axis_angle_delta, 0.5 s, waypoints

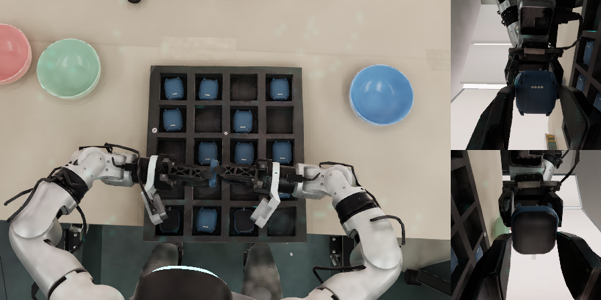R 254 -19 134, 4 100 -1, 0 1 100, 37. L 245 3 134, -3 -100 0, 1 0 -100, 38. Camera 102 -36 987, 22 1 -97, 6 -100 0

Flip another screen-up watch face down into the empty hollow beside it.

right position: 0.0 0.0 0.0; rotation: 0.59 0.77 0.25 0.6; gripper: 4.8
left position: 0.0 0.0 0.1; rotation: -0.65 -0.75 0.14 0.4; gripper: 2.5
